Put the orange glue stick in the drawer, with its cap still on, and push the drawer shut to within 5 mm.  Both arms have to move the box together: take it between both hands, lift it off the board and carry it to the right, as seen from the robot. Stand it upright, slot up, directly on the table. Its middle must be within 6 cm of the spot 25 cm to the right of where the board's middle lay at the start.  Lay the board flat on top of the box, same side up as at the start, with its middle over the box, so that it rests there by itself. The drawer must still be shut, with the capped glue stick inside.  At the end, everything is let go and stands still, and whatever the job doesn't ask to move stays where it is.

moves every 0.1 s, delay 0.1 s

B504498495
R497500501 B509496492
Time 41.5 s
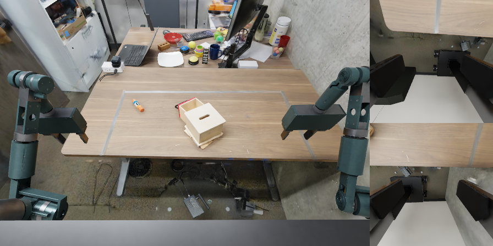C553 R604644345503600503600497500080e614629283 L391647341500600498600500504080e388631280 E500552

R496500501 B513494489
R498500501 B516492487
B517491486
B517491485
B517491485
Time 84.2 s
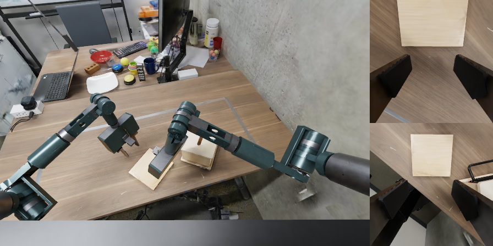C553 R481665320479597513555501584064e576616294 L440682346519597487445500416060e382628284 E500552

R500507499 L502505499
R501508499 L501504499500500501507
R501512500500499499500 L501505499501500501507
R501514499e500498502 L501505499
R500509499499500499500e501497503 L501504499
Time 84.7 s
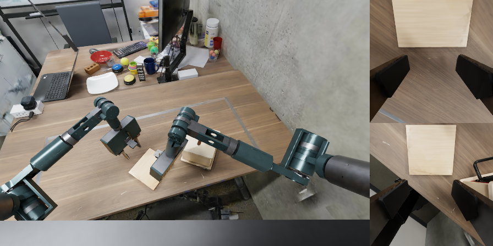C553 R481671319480597512554500584064e577617293 L441685345517598489445500417066e382629283 E500552

R501508500 L501503499500500501500
R501512500 L500504499
R502514499499500499500 L501505499501500501500
R501509499 L501503499
R500508499 L501503499
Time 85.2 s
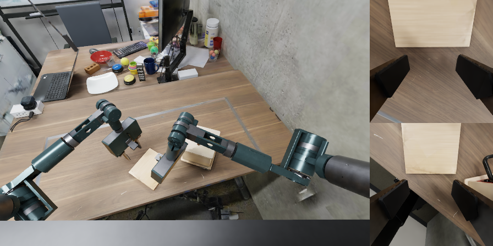C553 R482677319482598511555501583064e577617293 L441687345516598490445500417066e383629283 E500552

R501512500500500499500 L500504500
R502514500 L500505499
R501509499 L500503499
R501509499499500499505 L500504500
R501512499499500499505e498498501 L500506500500500501500
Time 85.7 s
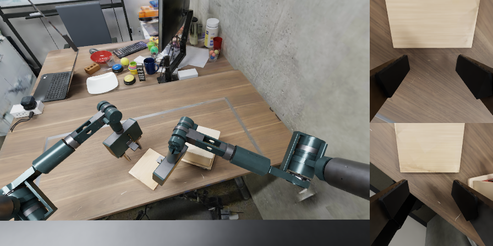C553 R483683320484598510555500583067e577618292 L441689345516598490445500416066e383630282 E500552

R501510500e499498502 L501505499
R501509500 L501505500
R501511499500500499500 L500507500
R501512500 L500508499
R500512500 L500508499
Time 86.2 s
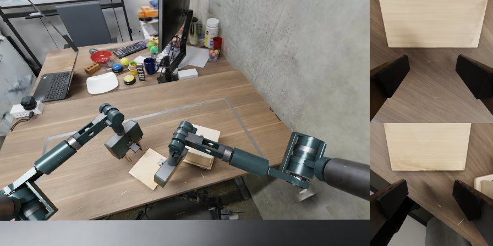C553 R483689319485598510555500583068e577619291 L442693345515598490446500416066e383630282 E500552

R500512499 L500508500
R500512499 L500508500
R500512499 L500508499
R500512499 L500508499
R500513500 L501507499
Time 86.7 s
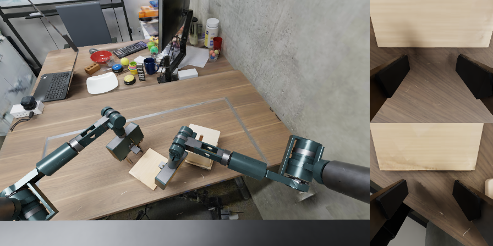C553 R483696319485598510555500583068e576620289 L442697345515598490446500416066e384631281 E500552

R500513500 L502506498
R497508501 L504503497
R494504503 L505501497
R494500504 L505500497
R495498503 L505500496
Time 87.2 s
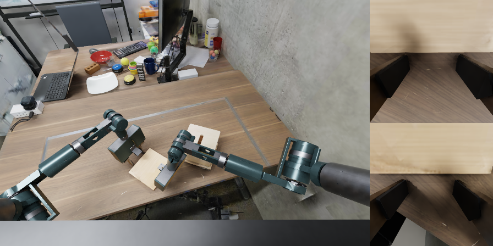C553 R481700320485598510555500583068e574620288 L443699344515598490445500417066e385631281 E500552

R496498503 L504500497
R497498502 L503500498
R497498501 L503500498
R497499502 L503500498
R498498501 L502500498
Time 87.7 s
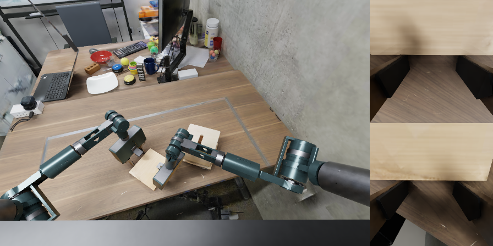C553 R480699321486599509555500584068e572619289 L444699343514599491445500416066e385632280 E500552

R498498501 L502499498
R498495501 L502495498
R499491501 L501492499
R499487501 L501489500
R498485501 L501487499
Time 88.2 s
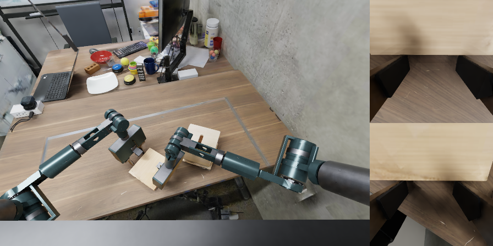C553 R481697321487599509554500584068e572618289 L444696343514599491446500416067e385631281 E500552

R498485502 L502486499
R499485502 L502486500
R499485501 L501486500
R498485501 L501486499
R498491502 L502492499
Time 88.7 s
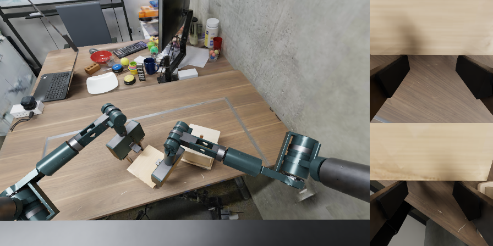C553 R481689321487599509554500584068e572617291 L444688343513599491446499416067e385630282 E500552

R499497502 L502498500
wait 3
R499499501
R499499501
R498498500
R498498501
R499499501
hold
R499498501
R498499501
R500493501 L502495500
R502487502 L504489500
R502485503 L505486501
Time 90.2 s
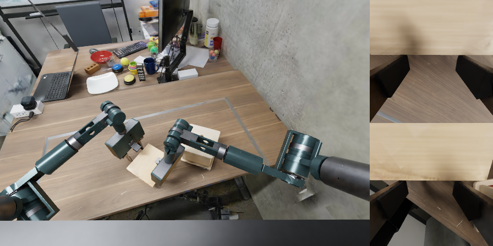C553 R481686321486599509554500584068e573616292 L444686343513599491446499416067e385630283 E500552

R501490502 L504491500
R501490502 L504491500
R502487502 L504488501
R502486503 L505486501
R501488503 L504489501
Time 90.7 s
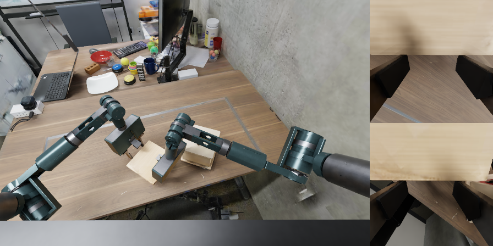C553 R483680321487599509554500584068e575615294 L446679344513599491446499416067e386628285 E500552

R501488503 L504490501
R502486502 L505488500
R502486503 L505486501
R501489503e502492508 L504489501
R502488503e503491508 L505490501
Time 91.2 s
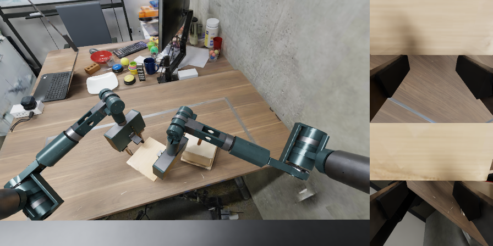C553 R484674322487599509554500584068e576613296 L447674344513599491446499416067e388627288 E500552

R504486504 L506488501
R502489503 L505489501
R504490503 L507490501
R507489504 L509490502500499500500
R504493504 L506494501
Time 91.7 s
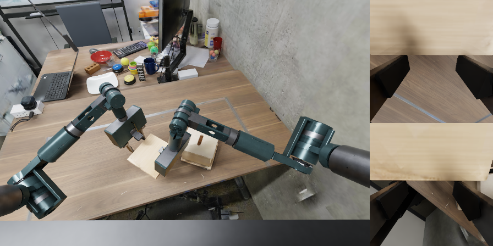C553 R487668323487599509554500584068e579611299 L450668346513599491446499416067e390625290 E500552

R505495505500500500500 L507496501
R509494505 L511495502500499500500
R506496505 L508496502
R506498505500500500500 L509498502
R509497506500499501500 L512499503500499499500
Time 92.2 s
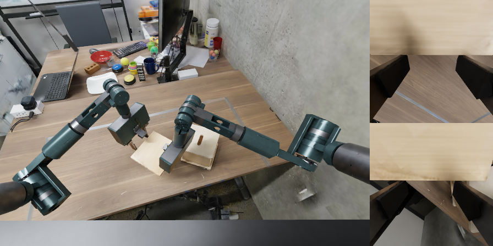C553 R491667325487599508553500585068e582610300 L454666347513599491447499415067e393624292 E500552

R507498505e510495506 L509499501
R508499505e509495505 L509500501
R511499507500499500500 L512500503500499500500
R512499507 L513499503
R511498507 L512499503500499500500
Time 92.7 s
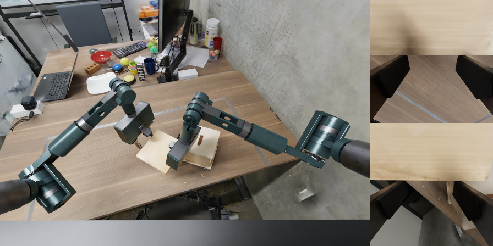C553 R497667328486599507550500586068e588609302 L459666348513599492450500414067e397623294 E500552

R511499506501499500500 L512499503500498500500
R511499507 L513499503
R511498507500499500500 L514500503500499499500
R512499507 L513500503500498499500
R507499505 L508499501
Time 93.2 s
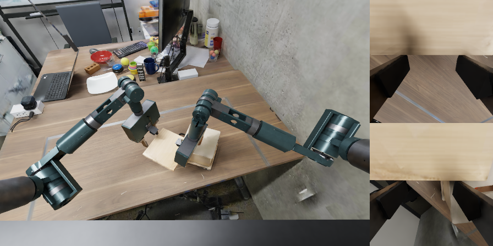C553 R503666331487599507548500588068e594608303 L465666350514599492452500412067e402621296 E500552

R506498504500500501500 L509499501e500493507
R510498506500499501500 L512500503499499500500e501491509
R512499507 L512499504
R512499507501499500500 L513499503500498500500
R507499504 L508499501
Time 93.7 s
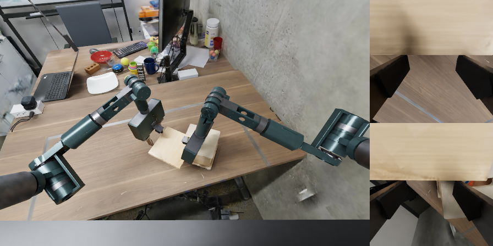C553 R509666333486599507546500589068e599608303 L470666352514599492454499411067e404618299 E500552

R506499504 L508499501
R509499506500499501500 L512500503500499500500e501492508
R512499507 L513499503e501490509
R512498507500499500500 L512498504500498500500
R506498504 L508499502
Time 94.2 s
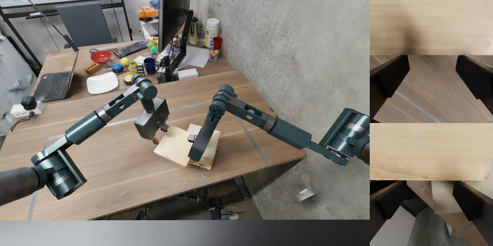C553 R514666336486599507544500590068e604608303 L475666354514599492456499410067e406615301 E500552

R506499504 L508499502
R510499506500499501500 L512500503500499499500
R512499507 L514499503e502490508
R512499507500499500500 L513499503500499500500e502488509
R506498504 L506499503
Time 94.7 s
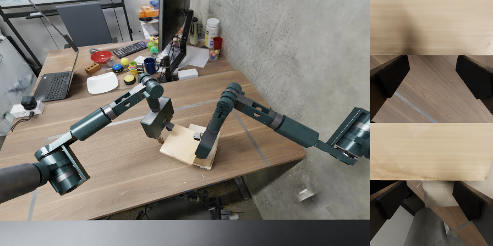C553 R520666338486599507542500591068e609607303 L480666356514599493458499409067e410612303 E500552

R507499504 L508499501500499500500
R510499506500499501500 L512499502
R512499507 L513499503500498500500
R512499507501499500500 L513499504
R506499504 L509499502e501492505
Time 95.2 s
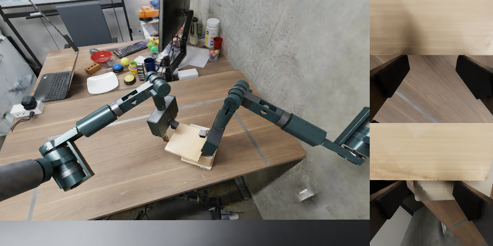C553 R525666341486599506540500592068e613606303 L486666357514599493460499408067e414609305 E500552

R507499504 L508499501500499499500e500492506
R510498506 L510499503
R512499507500499500500 L513499504500498500500
R512499507 L513499503
R506499504 L508499501
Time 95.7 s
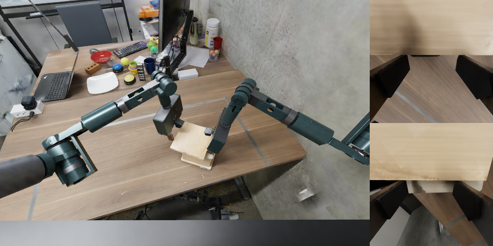C553 R531666344486599506538500593068e617605303 L491666359515599494462500407067e417605307 E500552

R506499504500499501500 L508499502
R510498506 L512500503500498500500
R513499506 L514499503
R508499504500500500500 L510499502e505491504
R507501505 L509501502500499499500e504492504
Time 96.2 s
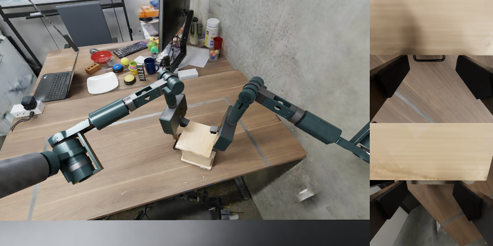C553 R536666346485599506536500593068e621604302 L496666360515599494464499407067e422602308 E500552

R508503506500499500500 L509503503
R505506503 L507506501
R501508501 L504508500
R500507500 L502507500
R500506500 L501506499
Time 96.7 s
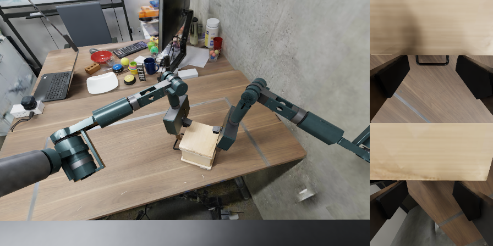C553 R538669347485599506535500594068e623605301 L498669361515599494465500406067e424601308 E500552

R504503498 L496503501
R509500496 L492500503
R507500498 L494499502
R505499498 L494499502
R508498497 L492498503
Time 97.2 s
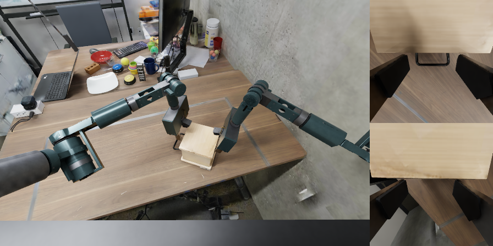C553 R539669346484599506535500594068e625605300 L497669362517598494465500406067e422601308 E500552

R508497498 L493498503
R505493498 L495493502
R503488499 L496488501
R503490500 L497491502
R503490500 L498491502
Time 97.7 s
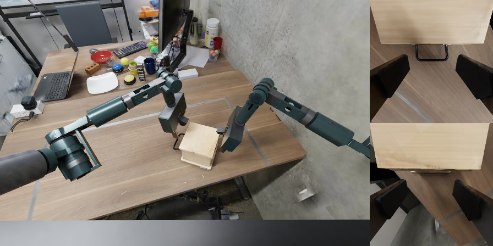C553 R542665345483598506535500594068e628603300 L494666362517598494464500407067e420601309 E500552

R503488499 L497488501
R503486500 L497486501
R502492500 L498492501
L500498501
hold
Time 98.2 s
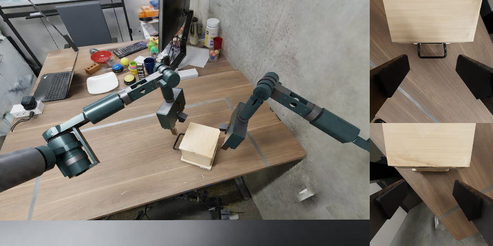C553 R543661345483598506535500594068e629602300 L493661363517598494464500407067e419600310 E500552

hold
hold
hold
hold
hold
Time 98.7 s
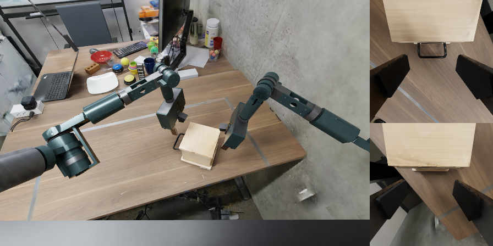C553 R543661345483598506535500594068e629602300 L493661363517598494464500407067e419600310 E500552

hold
hold
hold
hold
hold
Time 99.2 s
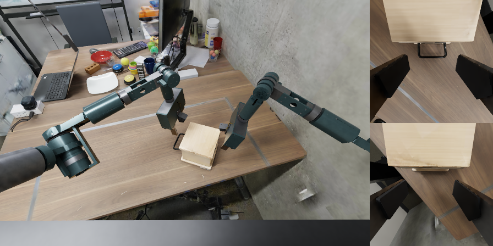C553 R543661345483598506535500594068e629602300 L493661363517598494464500407067e419600310 E500552

hold
hold
hold
hold
hold
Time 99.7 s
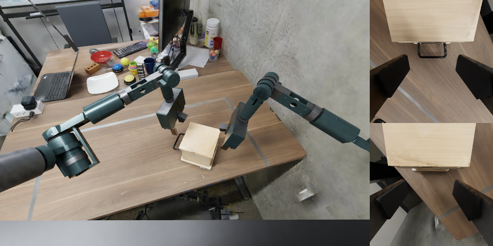C553 R543661345483598506535500594068e629602300 L493661363517598494464500407067e419600310 E500552

done
